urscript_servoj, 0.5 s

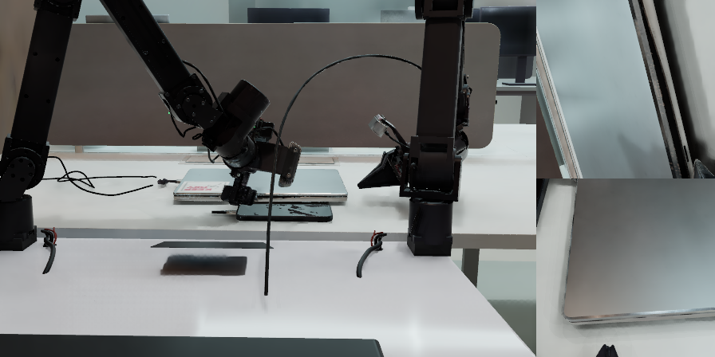R joints -19 111 57 -58 -58 -118, 275 -245 34, 5 87 -50, 100 -7 -1, 0. L joints -69 105 48 17 -41 65, 257 -48 55, 79 -30 -54, -49 23 -84, 87. Camera -886 -97 292, 98 3 -21, 3 -100 0
servoj([-0.3341, 1.9394, 0.9979, -1.0129, -1.0143, -2.0577]) # right
rq_move(255) # right
servoj([-1.2026, 1.8306, 0.8312, 0.2898, -0.7102, 1.1286]) # left
rq_move(2) # left

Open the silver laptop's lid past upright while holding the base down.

servoj([-1.1645, 1.8065, 0.8701, 0.2589, -0.6790, 1.1485]) # left
rq_move(0) # left
